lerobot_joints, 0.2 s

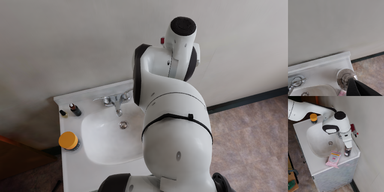R joints -20 10 -6 -110 4 137 35, 607 -278 223, 24 -8 -97, -31 -95 0, 0. Camera 179 -40 894, 45 -12 -89, -30 -95 -2
{"j1.pos": -19.6, "j2.pos": 10.1, "j3.pos": -5.9, "j4.pos": -109.7, "j5.pos": 4.1, "j6.pos": 136.6, "j7.pos": 35.2, "grip.pos": 0}

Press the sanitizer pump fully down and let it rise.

{"j1.pos": -19.6, "j2.pos": 11.3, "j3.pos": -5.8, "j4.pos": -110.8, "j5.pos": 4.6, "j6.pos": 138.8, "j7.pos": 34.8, "grip.pos": 0}
